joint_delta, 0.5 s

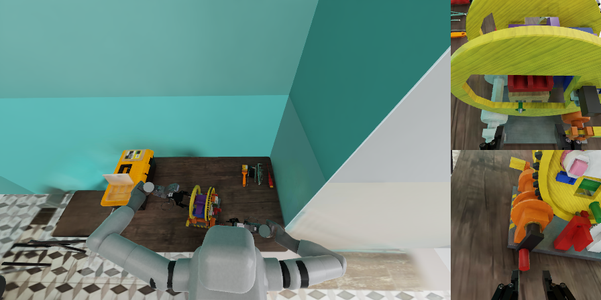R joints 15 61 -62 -120 14 5 17, 275 -2 57, 25 84 -48, 95 -13 27, 29. L joints -101 68 127 -80 -59 -21 -70, 398 250 150, -6 -80 -59, -99 10 -4, 63. Camera -48 -1 1192, 64 1 -77, 0 -100 -1

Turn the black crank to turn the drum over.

R500492497508504502500501 L500500500500500500500499
